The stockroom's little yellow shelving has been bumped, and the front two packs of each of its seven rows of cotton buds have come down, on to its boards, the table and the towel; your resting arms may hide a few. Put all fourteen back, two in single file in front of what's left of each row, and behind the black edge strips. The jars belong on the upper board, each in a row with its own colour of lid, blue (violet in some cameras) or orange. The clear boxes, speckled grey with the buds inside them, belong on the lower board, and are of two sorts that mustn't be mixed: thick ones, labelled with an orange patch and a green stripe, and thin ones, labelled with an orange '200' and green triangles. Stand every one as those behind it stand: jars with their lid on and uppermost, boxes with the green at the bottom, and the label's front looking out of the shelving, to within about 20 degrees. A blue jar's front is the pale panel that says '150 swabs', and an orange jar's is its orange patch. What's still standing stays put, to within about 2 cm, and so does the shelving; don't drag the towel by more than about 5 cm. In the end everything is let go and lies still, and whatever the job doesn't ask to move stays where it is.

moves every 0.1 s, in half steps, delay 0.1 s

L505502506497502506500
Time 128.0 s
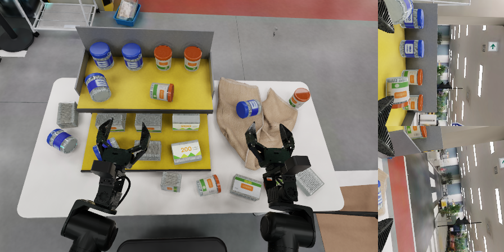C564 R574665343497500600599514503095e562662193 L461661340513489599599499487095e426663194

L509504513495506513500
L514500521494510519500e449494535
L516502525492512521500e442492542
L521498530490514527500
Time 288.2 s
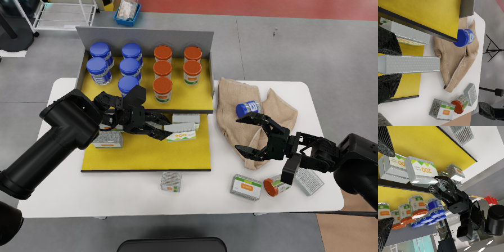C564 R540659325416537540488415551093e627610228 L496684335577563503509495401026e403634259

R528504497494506503500 L521524508505506510490
R518504498 L510516503503504506490
R510502501 L508514503501504506490
L506516503503502506490
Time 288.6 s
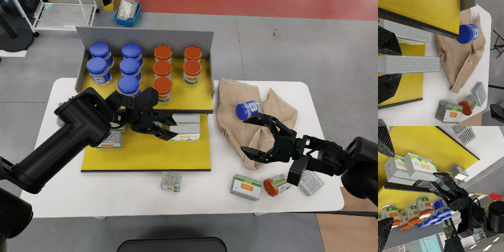C564 R543659324417537541490416554093e628607227 L499687337574567502506498400026e407634262

L510516503503502506490
L508516501503504506490
L510514503501504506490
L508514503501502506490
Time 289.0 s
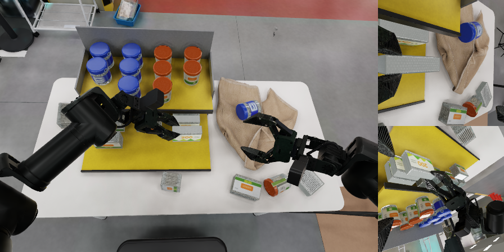C564 R543659324417537541490416554093e628607227 L501689337572569502503499400026e409634264

L504512502
L500508500
L496506502
L498506502
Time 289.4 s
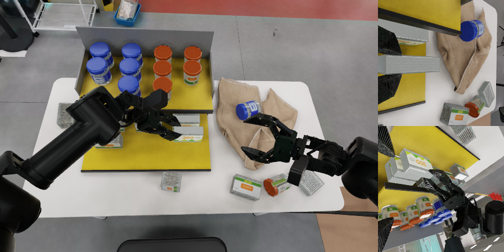C564 R543659324417537542490416554093e628607227 L502690337571570502503499400026e411634265

L498506500
L498504500
L498504500
hold
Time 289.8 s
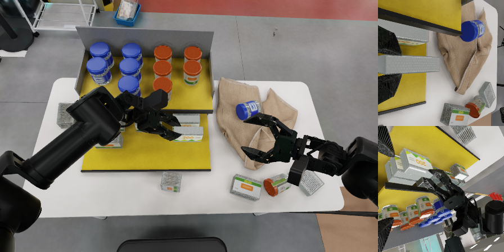C564 R543659324417537542490416554093e628607227 L502690338571571502503500400026e411634265

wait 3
L494514501500502500490
L492524501
L492528499496502498490
L500522496
L500520498
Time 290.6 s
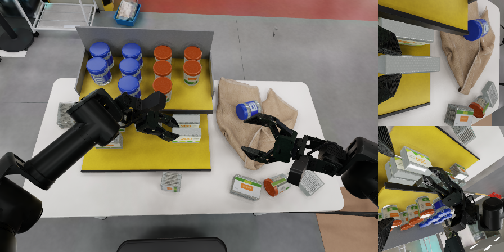C564 R543659324417537542490416554093e628607227 L501694338571570501502499400026e411634265

L502518496
L502516498
L502514498
L502514498
